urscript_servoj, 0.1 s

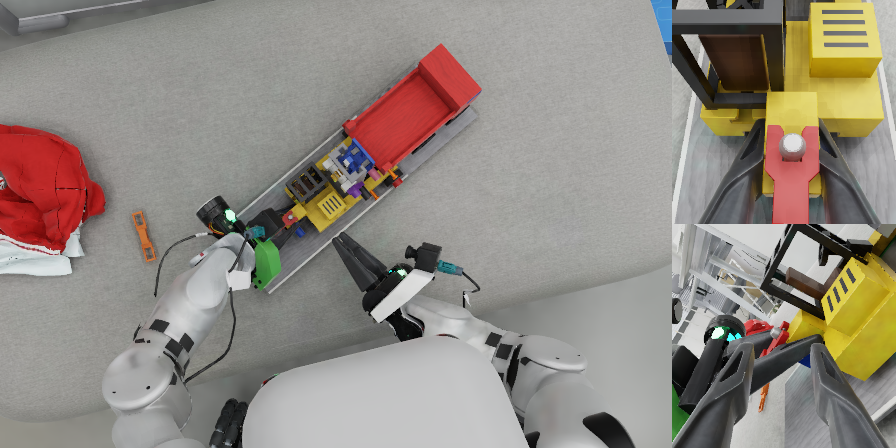R joints -20 -20 64 17 84 14 -40, 260 -26 75, 89 46 1, 24 -43 -87, 26. L joints -54 26 -83 35 -48 -18 -8, 312 34 50, 40 -77 -50, -89 -46 0, 18. Camera 204 9 1023, 9 -3 -100, -22 -97 1
servoj([-0.3453, -0.3455, 1.1145, 0.2988, 1.4619, 0.2380, -0.7017]) # right
rq_move(94) # right
servoj([-0.9347, 0.4474, -1.4534, 0.6042, -0.8294, -0.3200, -0.1362]) # left
rq_move(144) # left

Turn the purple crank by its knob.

rq_move(90) # right
servoj([-0.9381, 0.4361, -1.4523, 0.6182, -0.8303, -0.3208, -0.1348]) # left
rq_move(255) # left
